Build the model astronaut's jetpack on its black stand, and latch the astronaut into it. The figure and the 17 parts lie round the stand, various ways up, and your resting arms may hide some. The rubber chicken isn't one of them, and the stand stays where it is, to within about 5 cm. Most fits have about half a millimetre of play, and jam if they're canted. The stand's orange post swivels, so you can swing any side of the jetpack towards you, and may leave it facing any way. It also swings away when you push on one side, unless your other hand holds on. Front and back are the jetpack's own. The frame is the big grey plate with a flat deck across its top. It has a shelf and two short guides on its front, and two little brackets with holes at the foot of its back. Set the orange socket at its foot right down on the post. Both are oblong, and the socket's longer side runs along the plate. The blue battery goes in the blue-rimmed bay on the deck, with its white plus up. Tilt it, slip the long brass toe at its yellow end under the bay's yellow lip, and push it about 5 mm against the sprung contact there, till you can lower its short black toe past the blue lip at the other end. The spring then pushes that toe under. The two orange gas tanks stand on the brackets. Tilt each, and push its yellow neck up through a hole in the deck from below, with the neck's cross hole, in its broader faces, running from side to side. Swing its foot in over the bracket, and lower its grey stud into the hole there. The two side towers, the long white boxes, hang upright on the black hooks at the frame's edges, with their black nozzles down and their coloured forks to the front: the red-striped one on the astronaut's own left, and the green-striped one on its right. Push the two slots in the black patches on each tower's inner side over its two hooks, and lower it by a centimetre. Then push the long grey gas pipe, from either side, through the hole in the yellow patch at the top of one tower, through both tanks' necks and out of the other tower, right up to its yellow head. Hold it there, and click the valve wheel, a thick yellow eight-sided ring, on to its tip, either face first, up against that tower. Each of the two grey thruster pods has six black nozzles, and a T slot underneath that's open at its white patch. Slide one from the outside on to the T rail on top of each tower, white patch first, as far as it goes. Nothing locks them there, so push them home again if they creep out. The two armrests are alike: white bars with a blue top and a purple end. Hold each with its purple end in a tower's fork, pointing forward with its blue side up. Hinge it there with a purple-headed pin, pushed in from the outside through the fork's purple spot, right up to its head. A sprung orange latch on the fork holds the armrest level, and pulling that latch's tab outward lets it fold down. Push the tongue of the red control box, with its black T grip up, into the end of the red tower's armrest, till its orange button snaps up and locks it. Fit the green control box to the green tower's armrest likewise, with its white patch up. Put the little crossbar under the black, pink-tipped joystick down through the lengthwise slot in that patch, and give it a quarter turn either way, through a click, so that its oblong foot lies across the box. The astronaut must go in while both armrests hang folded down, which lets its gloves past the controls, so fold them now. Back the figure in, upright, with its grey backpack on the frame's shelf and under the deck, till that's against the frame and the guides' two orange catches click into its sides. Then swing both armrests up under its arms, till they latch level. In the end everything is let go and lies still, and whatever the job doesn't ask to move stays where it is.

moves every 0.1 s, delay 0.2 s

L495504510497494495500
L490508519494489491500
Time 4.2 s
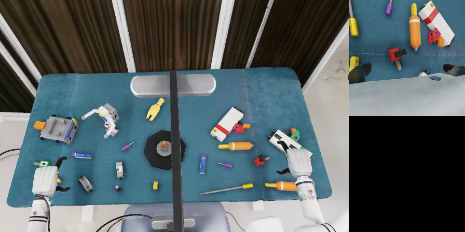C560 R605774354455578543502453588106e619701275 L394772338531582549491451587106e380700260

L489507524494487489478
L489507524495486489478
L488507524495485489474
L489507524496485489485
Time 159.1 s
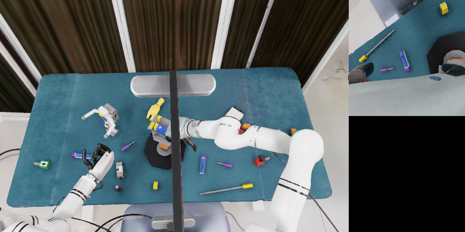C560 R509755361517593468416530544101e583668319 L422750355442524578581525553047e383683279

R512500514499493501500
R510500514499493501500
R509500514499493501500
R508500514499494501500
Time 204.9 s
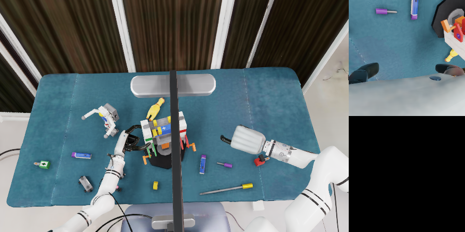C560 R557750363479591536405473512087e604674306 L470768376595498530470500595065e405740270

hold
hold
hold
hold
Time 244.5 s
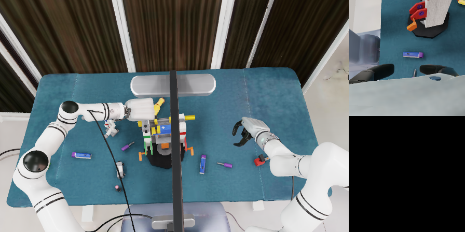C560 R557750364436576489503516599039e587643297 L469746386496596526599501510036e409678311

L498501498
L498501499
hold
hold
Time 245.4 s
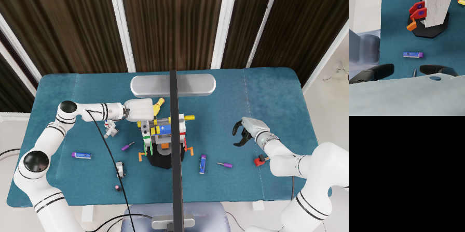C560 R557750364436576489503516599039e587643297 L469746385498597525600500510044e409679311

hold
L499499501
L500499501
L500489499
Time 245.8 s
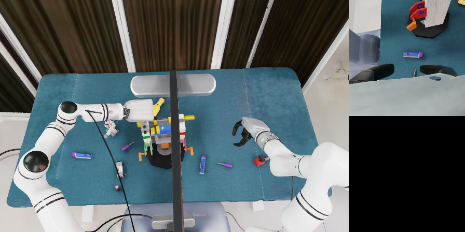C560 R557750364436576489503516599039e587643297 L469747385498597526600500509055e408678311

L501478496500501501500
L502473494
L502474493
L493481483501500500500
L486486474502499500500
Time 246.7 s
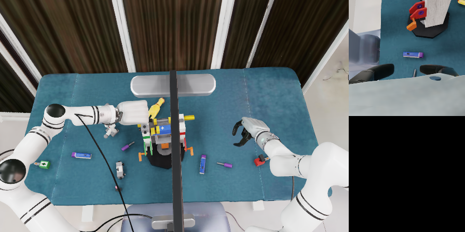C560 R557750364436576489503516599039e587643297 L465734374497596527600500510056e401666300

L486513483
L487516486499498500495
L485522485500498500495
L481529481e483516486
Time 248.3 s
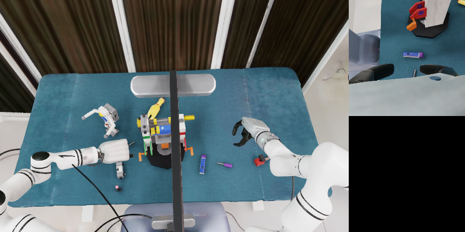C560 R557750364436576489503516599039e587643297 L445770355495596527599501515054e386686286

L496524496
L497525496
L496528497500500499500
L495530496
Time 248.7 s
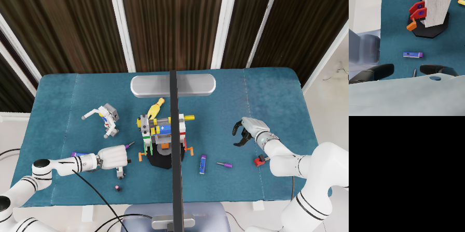C560 R557750364436576489503516599039e587643297 L441781354495596528599500516054e385696285

L497524496
L498518497
L499515497
L500513499
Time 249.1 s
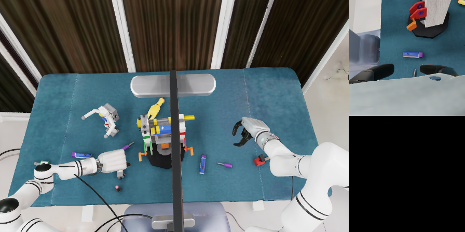C560 R557750364436576489503516599040e587643297 L439790354496596528599500516054e387704286

L501511499499500500500
L501509499
L501509499499500500500
L501509499
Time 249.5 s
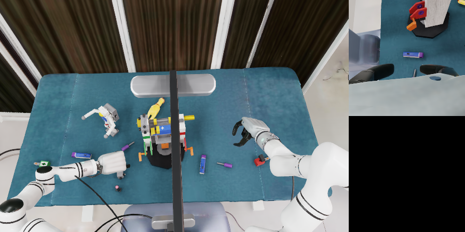C560 R557750364436576489503516599040e587643297 L438795354496596527599500517054e388708286

L502508499498501500500
L502506499
L502504499
L502502498
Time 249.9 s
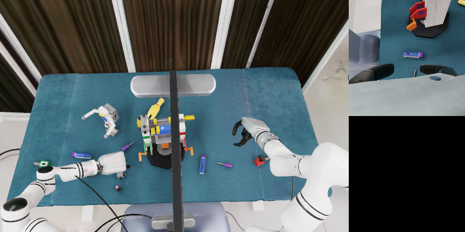C560 R557750364436576489503516599040e587643297 L438797354496597525599500517054e389709287

L502502498
L502501498
L502501498
L502501499
hold
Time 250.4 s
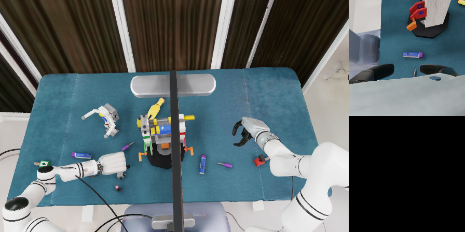C560 R557750364436576489503516599040e587643297 L438798354496597525599500517054e390710288

hold
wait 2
L499508502
L499515504501499500500
L501514503
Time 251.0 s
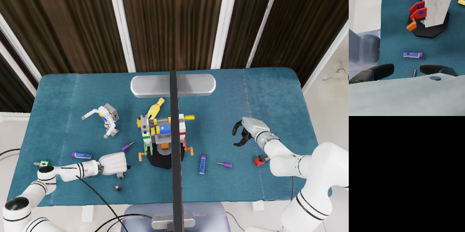C560 R557750364436576489503516599040e587643297 L438799354496597525599500516054e390711288

L502511502
L501509503
L501508502
L501505501
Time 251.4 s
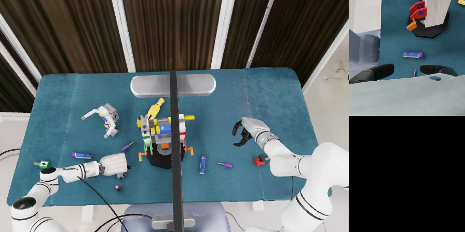C560 R557750364436576489503516599040e587643297 L438804355495597526598500517054e393715289

L501504501
L500506501
L500507501
L501507501
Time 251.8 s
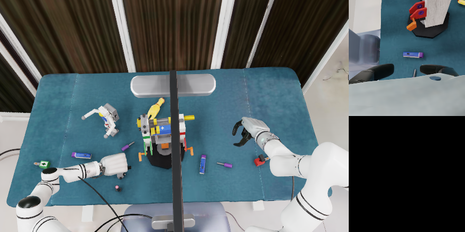C560 R557750364436576489503516599040e587643297 L438806356495597526598500517054e395718290

L501504501
L501501500500500500460
L501500500500500500460
L500500499500500500476
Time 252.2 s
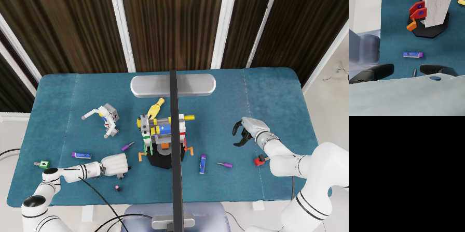C560 R557750364436576489503516599040e587643297 L438808356495597526598500517040e397720291

L499500500500500500482
L499500500500500500482
L499500500500500500482
hold
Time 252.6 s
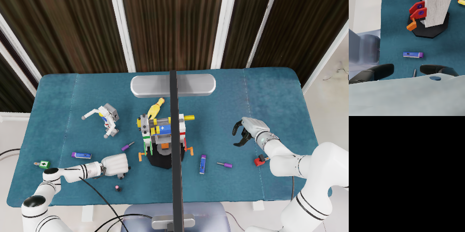C560 R557750364436576489503516599040e587643297 L438808356495597526599500517024e397720291

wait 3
R490489506502493496500 L500489500
R480478512504486492500 L500478500
R474470515506484492505 L499469500495494502490
R473470512505484492505 L500467499490488505490
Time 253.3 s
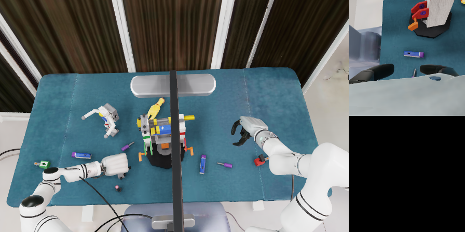C560 R555748365440579486497515599040e586642296 L439806356496597525599500517024e395717291

R474470508505483491507 L504465498489487506490
R474469507506483491506 L506466496489487506490
R475470504506483492507 L509465496490486505490
R476471503507483493506 L510466495490486505490
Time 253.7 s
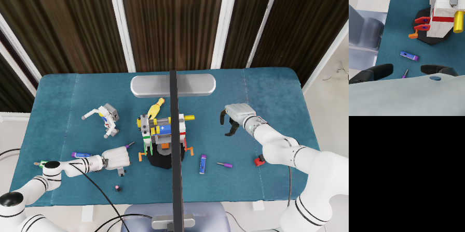C560 R545736369455587480475509597043e583638292 L441794354489599509594508532024e389700290

R478472501508484493507 L513465495490486505490
R481473500508484493506 L515464496491485504490
R480473499509484493507 L518462496493484503490e519452507
R483475498509485494506 L519462496494483502490
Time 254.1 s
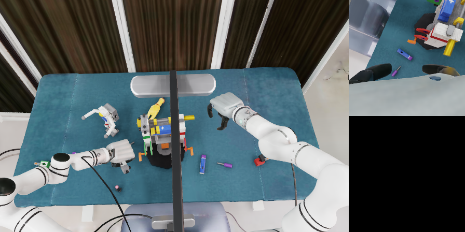C560 R535724369468593481453502588048e585637287 L446780352485598489585519550023e391680294

R483476496509485494506 L522459498497483500490
R484476497510486495505 L523458499499483499490
R486480496509487496506 L522462500501485496490
R486482496508489498506 L521466501503487495490
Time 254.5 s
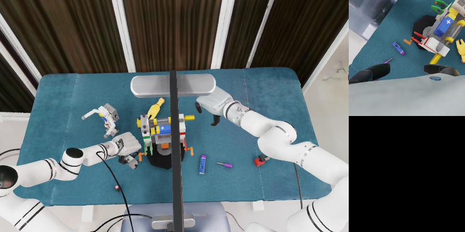C560 R526713368481598489434496575052e592640285 L455765350490597476570524568023e399663296

R490487496505492499505 L516473501503489495490e505485493
R489487496506491498505 L516473502502492493490e504487492
R488486495507490498500 L517471504502494492490
R489487495507491499500 L517472504502493491490
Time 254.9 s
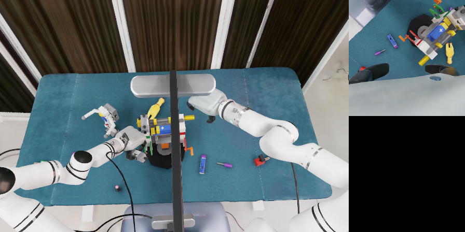C560 R521706366486599498422491562056e596643284 L464753350503597477558517580023e402655293

R489487495508491499500 L517473505502494489490
R487486494509490498500 L518471506501495486490
R489488495507492499500 L513477505501497489490
R489487494508490499500 L512478506503499487490
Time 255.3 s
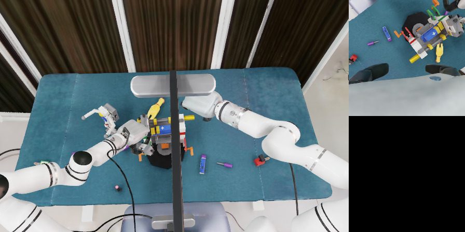C560 R516700364489599509414486549057e601648285 L471741352520596480552507585023e401654290

R486485492511488498500 L515475508504499483490
R483482491513487498500 L514477507505500482490
R483483490513487498500 L513480507507501482490
R482484490513487498500 L512483506508501481490
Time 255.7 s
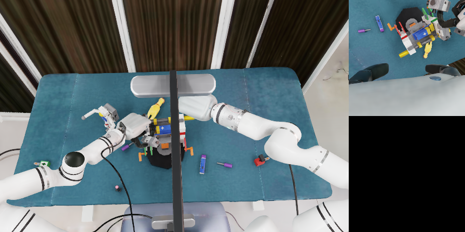C560 R511694361489597522407482532057e604653287 L477732355539591486551492586023e393662286

R482485490513487498500 L512484505508500481490
R479489490512486498500 L511484505508499482490e488568489
R477492490512485498500 L511484505509499482490
R481504497509488497500 L511484506510497482490
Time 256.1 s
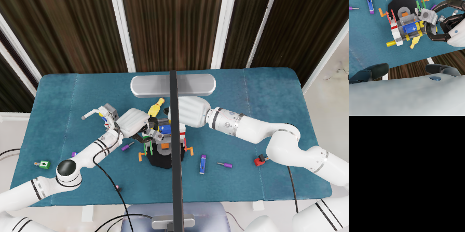C560 R504688358486591538402481511057e607661292 L481725358559580497547469583023e385686282

R485514504507490496500 L510484507510495482490
R492512504503494497500 L511482507509494482490
R496504500 L512480508508493482490
L512480509505493484490e533550493
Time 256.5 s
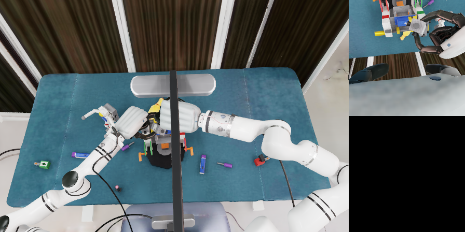C560 R498690357484586547401485493057e606670301 L485719361575565511534447578023e388714277

L509482509502493487490
L507487508501494491490
L508489504501496492490
L507491504502499493490
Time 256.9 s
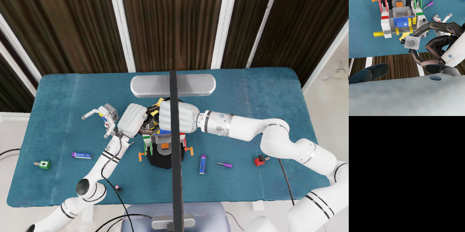C560 R497690357483587547401485492057e606672302 L489712365584548523515436576023e399734275

L505492503502501494490
L502493505502501495490
L502493504502501495490
L502494504501500495490
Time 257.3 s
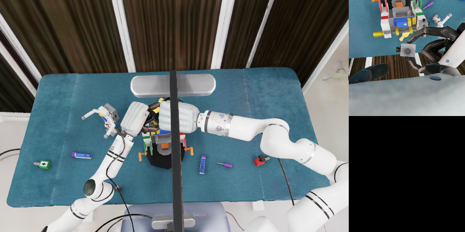C560 R497690357483587547401485492057e606672302 L492709366588540525509433574023e407740274

L502494504501500494490
L501496503501500496490
L500498502
L498499501
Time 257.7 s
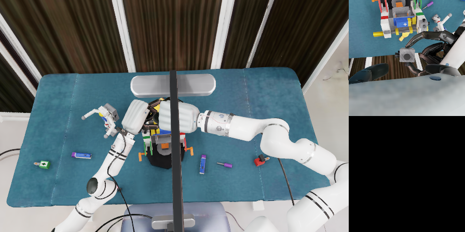C560 R497690357483587547401485492057e606672302 L493706367591534525505431572023e412743274

L498499501
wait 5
R501509503501501501500
R501515506
R502516506
R500511506
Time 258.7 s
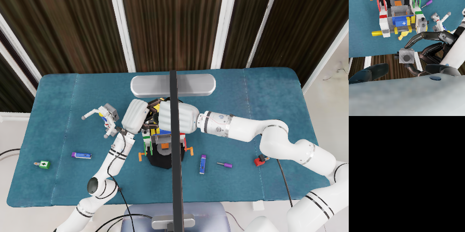C560 R497692358482586548402484492057e606673302 L493706368591533526505431572023e413744274

R499510505
R499510505
R500506503
R500505503
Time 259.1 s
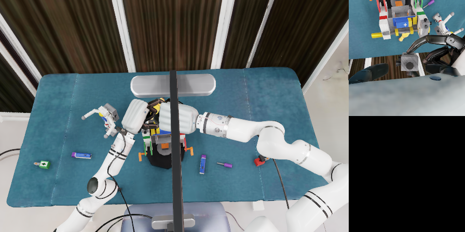C560 R497696360483586548402484492057e606676304 L493706368591533526505431572023e413744274

R499506504
R499508504
R499508504
R500506503
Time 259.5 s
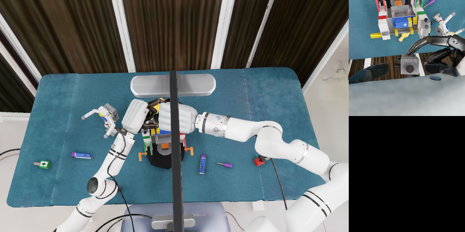C560 R496698361482586548402484492057e606677305 L493706368591533526505431572023e413744274

R500503501500500501460
R500501501500500500460
R501501500500501500463
R501501500500501500471
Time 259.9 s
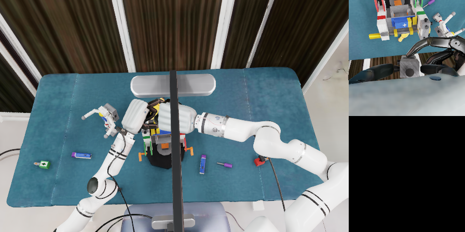C560 R496700362482586548402484492039e605679305 L493706368591533526504431572023e413744274

R501501500500500500471
R501501500500500500471
hold
hold
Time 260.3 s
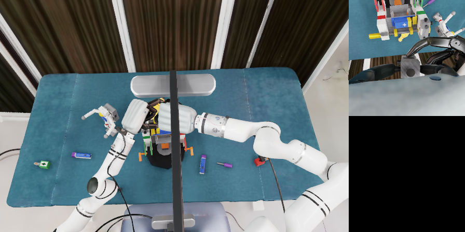C560 R496700362482586548402484492037e606679305 L493706368591533526504431572023e413744273

hold
hold
L500500500500500500533
L500500500500500500533
L500500500500500500521
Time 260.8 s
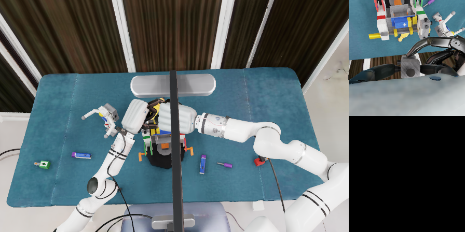C560 R496700361482586548402484492037e606679305 L493706368591533526505431572024e413744273

L500500500500500500506
hold
hold
hold
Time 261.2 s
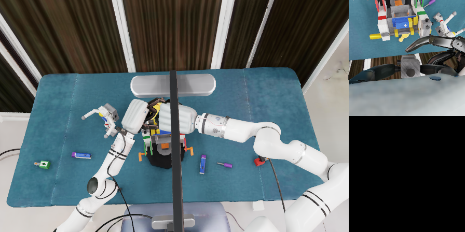C560 R496700362482586548402484492037e606679305 L493706368591533526504431572042e412744273

L490496498
L480493496
L475491495
L476491494
L471495493501499501500
L466499492500497502500
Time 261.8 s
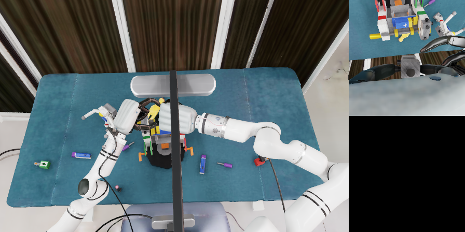C560 R496700362482586548402484492037e606679305 L485703366591532526504431573042e406741270

L463500493500496502500
L477499495
R504497509503503499490 L479508496498498503500
R508494517506507497490 L475515495495498504500
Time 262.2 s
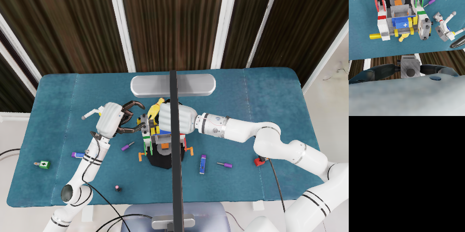C560 R496700362482586548402484492037e606678305 L473702363589534529503431572042e399736262

R510494521508509496490 L467519496494496505500
R506496513506505497490 L479512497496497503500
R509500513506505497490 L482515497495497503500
R513503517506508496490 L479521496493497504500
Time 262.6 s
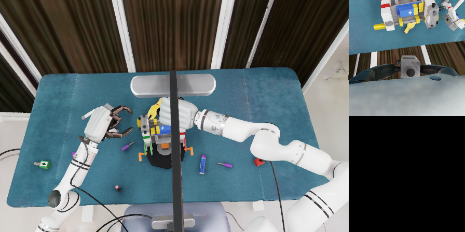C560 R498698367489582556401487500037e604669302 L463708361587540530503436577043e395731254

R517503521507509495490 L473527497491496506500
R511499514506506496490e482468491 L483518498493498504500
R512506511505506496490 L484519498493497504500
R516512513504507496490 L480524497491496505500
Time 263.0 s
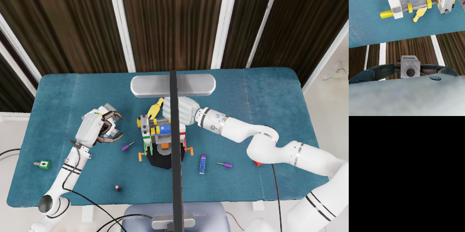C560 R503698374498578563401491508037e599655298 L454715360583547530502443582043e391725248

R521515516505509495490 L475529498489495506500
R512509510503506497490e487490502 L485518498493497504500
R512515506502504497490 L484519498494496504500
R517521508506504494490 L480524498493495504500
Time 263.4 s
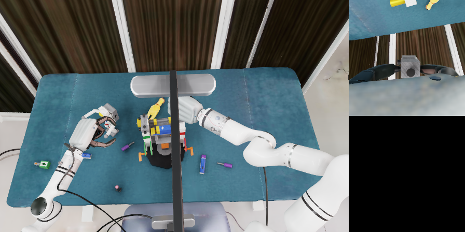C560 R509703379509572569402496517037e593648298 L446724359578556528501454589043e387717244

R522531508505505493490 L476529498491493505500
R513520505502503497490 L484519498494495503500
R511521503503501497490 L485519497495495503500
R514526502507499496490 L481523497493494505500
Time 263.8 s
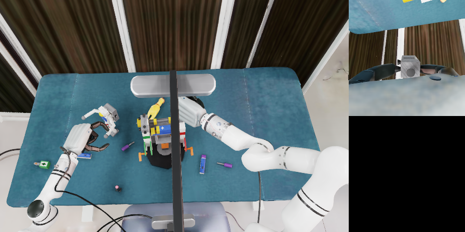C560 R515710383518566573403502522037e591650302 L439733358573563528496462593043e386712242

R517537500506499495490 L475528497492493506500e495483499
R512524500504499497490 L484518498495496504500
R509524498504497498490 L482520498495495506500
R510528498508494498490 L478523497494493505500
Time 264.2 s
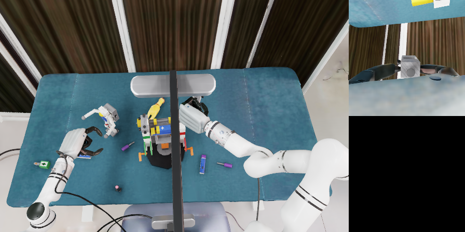C560 R520720383520558579402505521037e593658307 L431741357567568528490470595043e384708241

R512539496508494497490 L475525497493492506500
R509539494509492498490 L484516498496495504500
R504537492509490500490 L495505499
R502530493507492500490
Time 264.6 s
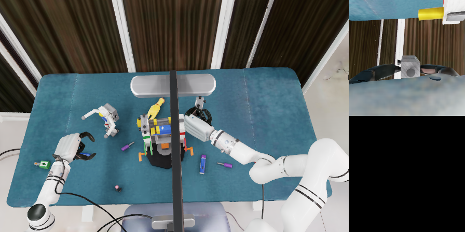C560 R523731383515548587401506514037e598671311 L423749356559575528484477596043e384705241

R497523493506492500490
R493518494506492501490
R493518493506493501490
R494515494505494502490
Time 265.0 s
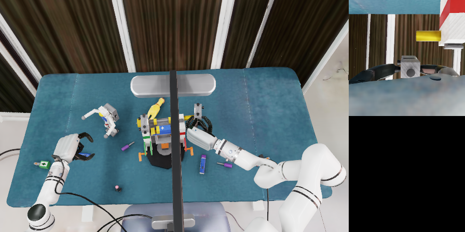C560 R523741381504538592400504502037e600685312 L422750356558576529483477596043e383704241

R497510496502496501490
R496506497502497501490
R494504498503497501490
R493505497503496501490
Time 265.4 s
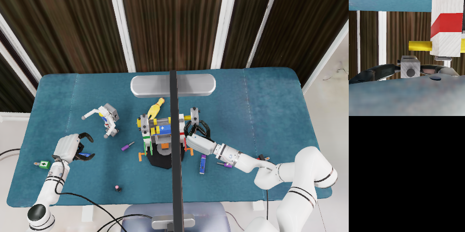C560 R521745379496532595400502495037e599693314 L422750356559576528483477596043e383704241

R494505498503496501490
R493504498503497501490
R492504497503497501490
R495503498502498501490
